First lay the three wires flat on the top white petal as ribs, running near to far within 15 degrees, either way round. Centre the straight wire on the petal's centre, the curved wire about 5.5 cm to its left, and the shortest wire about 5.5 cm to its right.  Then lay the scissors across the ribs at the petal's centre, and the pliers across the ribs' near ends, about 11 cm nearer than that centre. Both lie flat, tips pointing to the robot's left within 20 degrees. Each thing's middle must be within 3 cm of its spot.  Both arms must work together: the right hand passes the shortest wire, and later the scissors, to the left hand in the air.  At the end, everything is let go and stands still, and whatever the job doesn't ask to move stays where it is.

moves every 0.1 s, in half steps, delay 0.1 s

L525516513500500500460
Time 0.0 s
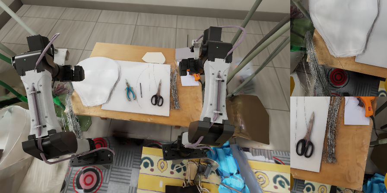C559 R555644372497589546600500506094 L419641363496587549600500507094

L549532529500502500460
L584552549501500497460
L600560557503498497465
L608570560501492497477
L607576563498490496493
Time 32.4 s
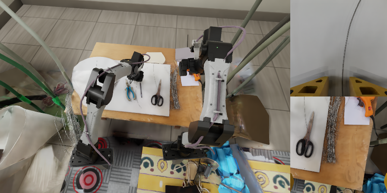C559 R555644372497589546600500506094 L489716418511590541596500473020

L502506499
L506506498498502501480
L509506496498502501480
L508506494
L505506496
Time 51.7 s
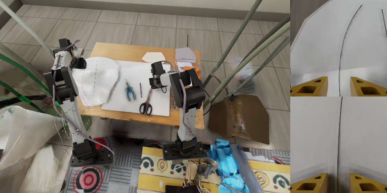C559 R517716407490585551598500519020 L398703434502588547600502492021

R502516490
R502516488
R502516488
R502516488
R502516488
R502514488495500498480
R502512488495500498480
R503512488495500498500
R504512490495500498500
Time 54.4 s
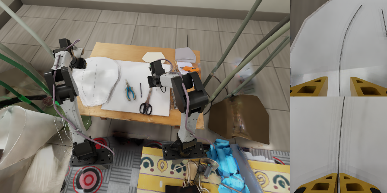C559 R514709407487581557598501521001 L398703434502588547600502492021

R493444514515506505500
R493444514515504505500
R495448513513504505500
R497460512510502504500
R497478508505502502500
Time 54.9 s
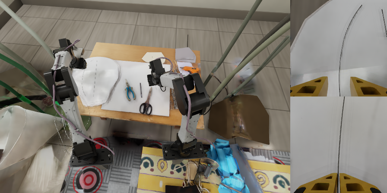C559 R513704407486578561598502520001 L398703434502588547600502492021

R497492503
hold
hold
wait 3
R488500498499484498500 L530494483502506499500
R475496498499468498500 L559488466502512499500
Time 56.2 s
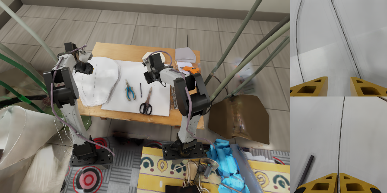C559 R504697407470579554587499550001 L414701423516588545595500467021

R428518483493404494500 L604460443517598488500
R429518482494404496500 L602458444519600488500
R428514485497404497500 L602450448523602488500
R428512485497402499500 L599440456529602487500
R426512484498402501500 L596434470535602485500
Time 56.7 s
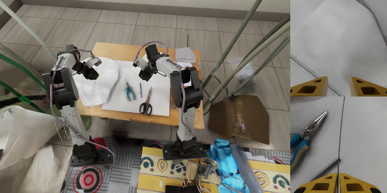C559 R493695405453584526549500587001 L429698410544586527563492423021

R428514483499408503500 L598446469534600483500
R433514485500414504500 L600464468532600482500
R448518490501432506500 L600488475526584485500
R458522494501448508500 L596498485524566485500
R473526492499466507500 L578500495517542488500
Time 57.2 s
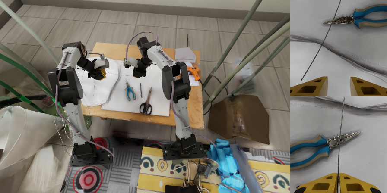C559 R483692403450586501503501600001 L445690402559580506511500401021

R482528493497478508500 L560500498511524489500
R487532490492486508500 L539498501506512489500
R489534489492490506500 L526498500504506490500
R490534491489492505500 L521498498502504490500
R490534491489492505500 L521498498502504490500
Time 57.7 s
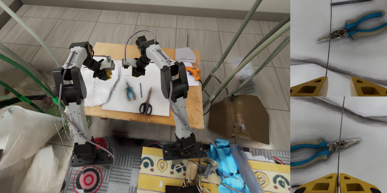C559 R481691404449586498493498600001 L452691402561580502498504400021

R492530492491494504500 L520498496500504489500
R495516493494496502500 L520498496500504489500
R498504494 L518500497501504491500
L514502496499502494500
L507504495
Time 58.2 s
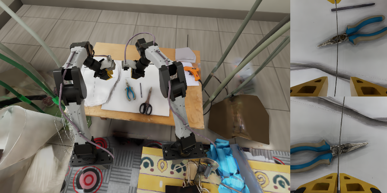C559 R480695403447585493490501599001 L453690402563577503497506400021

L502506495
L498504496
hold
hold
hold
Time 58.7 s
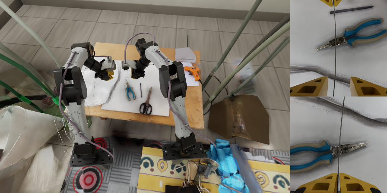C559 R480695403447585493490502599001 L454691401565576502497505400022

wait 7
L506510508496506502500
L511522515492512501500
L514532518492512501500
L516536513494510502500
L511522506496506502500
L507510506
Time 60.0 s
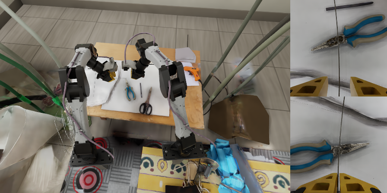C559 R480695402447585493490502599001 L456697403565576494493499400022

L503502507
L502500506
L502500506
L502500506
L502500506
L502500506
L502500506
hold
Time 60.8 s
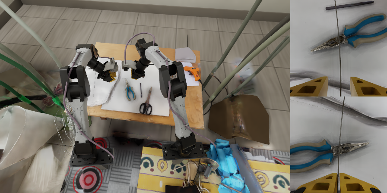C559 R480695402447585493490502599001 L456697403565576494492499400022

hold
hold
hold
hold
L500500500500500500478
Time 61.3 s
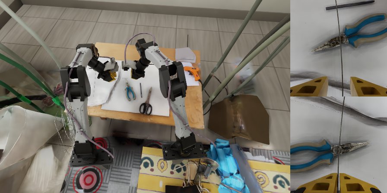C559 R480695402447585493490502599001 L456698403564576494491499400022

L500500500500500500478
L500500500500500500495
hold
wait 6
R500498500501500502540
R500498500501500502540
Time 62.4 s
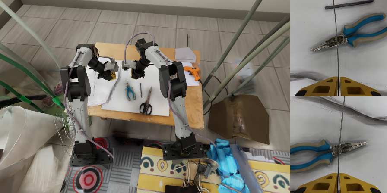C559 R480695403448585493491502600009 L456698403564577493491498400001

R511474500501500502540
R519448505501500502540 L502498499
R530430500505520507540 L476498504500496500500
R531420502514540513525 L449498507500492500500
R539436479510564518509 L436500512501468497500
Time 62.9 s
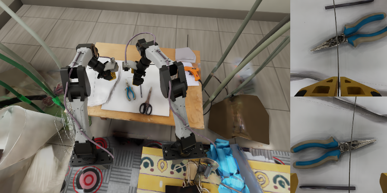C559 R482694400448585492492504600088 L456697404564577494491499400001

R534446464506578519500 L430504515500442496500
R529466455499588518500 L442498503495424493500
R531490454492592517500 L463472494492414491500
R528502453490594517500 L473460494492410486500
R529502455490596517500 L475468491488406483500
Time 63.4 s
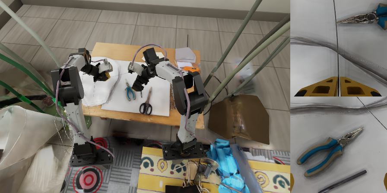C559 R487691392441577524534497594093 L446701409561576523524509403001

R530500459493598518500 L471484488481404482500
R532496467495600519500 L464496487480402483500
R535498470498602520500 L463500490482400484500
R538500473500604522500 L461502490483398486500
R542498476503606523500 L466504493486400487500
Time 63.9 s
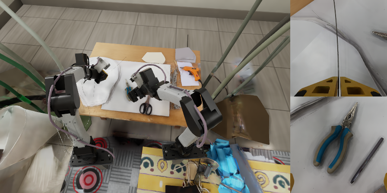C559 R488695379453574548575505566093 L442699412546570554571507430001

R545496479507606521500 L465506493488400488500
R547492482510608524500 L458510494489398489500
R547488482515610524500 L454512494492396491500
R549492483516608523500 L455530491490412496500
R549496483518604523500 L454546485487428499500
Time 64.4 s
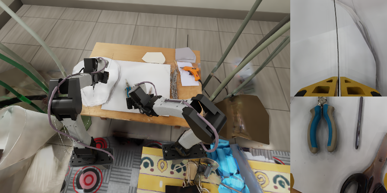C559 R491701368479574565598510520093 L440702414517572567597500476001

R544508496517584514500 L460550482487450501500
R530508509517562508500 L465558478486466502500
R516494522517542508500 L473550477488478503500
R504484524517528508500 L480540478490484502500
R496474526517518508500 L482530479493486503500
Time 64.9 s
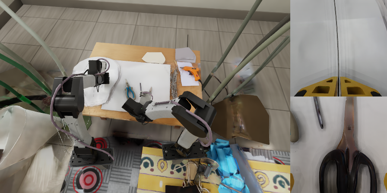C559 R499709362505574567598507484093 L437708414504576565600498496001

R493472525517514508500 L485526480493488503500
R492468523516512506500 L486522482494490502500
R492468523516510506500 L486520482494490502500
R490468524516510506500 L488520481494490502500
R492470523514510507500 L486518482494490502500
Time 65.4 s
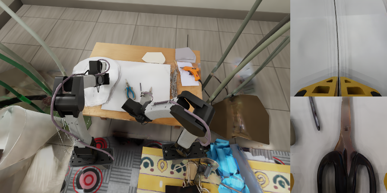C559 R499709363507573568598508481093 L437710413503577564600498498001

R493474518511508506500 L489516485496492502500
R497484512508506503500 L492508492
R499490507505504502500 L494504496
R500496504
hold
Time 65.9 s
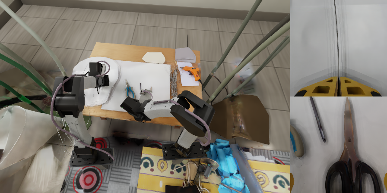C559 R498705366508569572597512478093 L435712411500578563600499502001

hold
hold
hold
R505520496495498493500 L500498500500500500522
R510540493491498489500 L500498500500500500522
R514550492488498483500 L500492500503500501514
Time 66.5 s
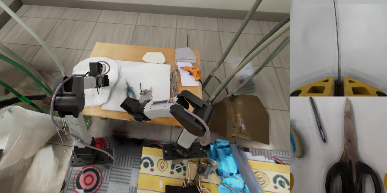C559 R498706366509569572597511477093 L435712411499578563600499502015

R518552490488498481500 L499486503
R518542490489498485500 L501468506507500501500
R514532492491498489500 L500448511513500501500
R510520493494498492500 L500436511515500500500
R508514494496498495500 L501426513517500499500
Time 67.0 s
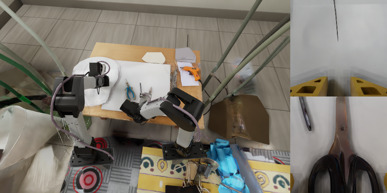C559 R500714364516572568597501477093 L435711411499577563600499502022

R507508495 L500440511513500501500
R507508495 L501458506509500501500
R508508494 L500470504507500501500
R508508494496498495500 L500470504506500499500
R508508494496498495500 L500470504506500499500
R508508494 L500470504506502499500
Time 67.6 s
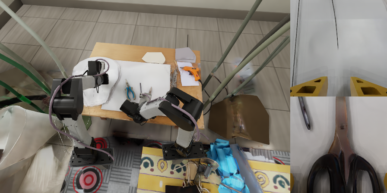C559 R500715365516572568597501477093 L435706412499574567600499502022

R508508494 L500474504
R508508494 L502484504
R507506495 L501494502
R505506496
R504504498 L501496502
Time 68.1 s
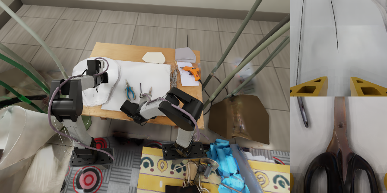C559 R501715364516572567598499478093 L435703412499573568600499502022

L501496502
L500496504
L500494504
L502496504
L502494504
L502494504
L500494504
L500496504
L502496504
L502496504
hold
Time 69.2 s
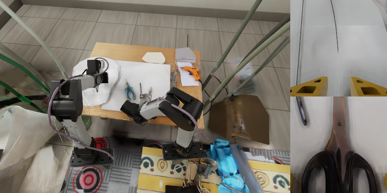C559 R501716364516573567598498478093 L435703412499573568600499502022

hold
hold
hold
R500500500500500500460 L504496500498490496518
R500500500500500500460 L506492499497482493518
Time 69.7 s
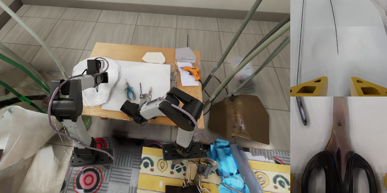C559 R501716364516573567598498478082 L435703413499573568600499502026

R500500500500500500460 L509486501495468487509
R500500500500500500460 L513480501495458483500
R500500500500500500460 L514476503494450481500
R500500500500500500460 L510474502495444478500
R496484502504500505490 L506476504495442478500
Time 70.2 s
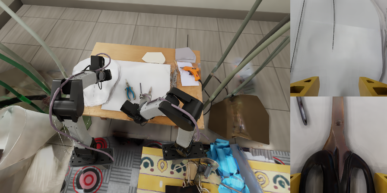C559 R501716364516573567598498478071 L438700412495578563598491518040

R492468506507500510490 L505480502495440478500
R482432514514496522490 L505486502493440479500
R472396525521492534490 L508494503493440479500
R461394547521470530490 L508502503491442480500
R460414560516448517490 L509512501490442481500
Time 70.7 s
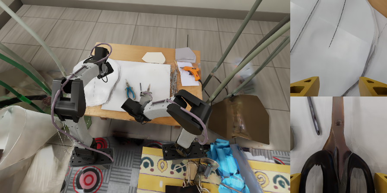C559 R498707366505570571598511482071 L441691413488582556585479548040

R467454560507428495490 L511516500488442481500
R465476552504414483490 L512514502488442481500
R456480549503408481490 L512512503490442481500
R450480545503404481490 L512512503490442482500
R441478549505402485490 L516514502488442483500
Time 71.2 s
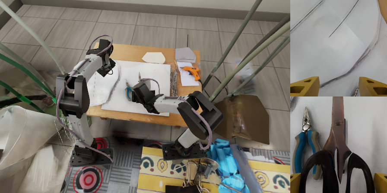C559 R495701379478568570597512519071 L444687412484588545563474573040

R429462558508400492490 L518516501488442483500
R426452562509400496490 L524520501488442483500
R427450559510400498490 L530522498488442483500
R429450558513400501490 L536532498491456489500
R430448560515400505490 L542542495495468493500
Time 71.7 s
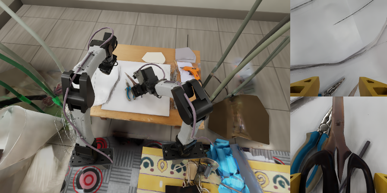C559 R490702391453575546575506566071 L448683412484593534534473590040

R435446556518408506490 L534548492493480499500
R439446552518414507490 L525548492492486501500
R450446541519432509490 L510546493491490504500
R458450535518446512490 L502544495492492506500
R468456522516466513490 L500542496492494506500
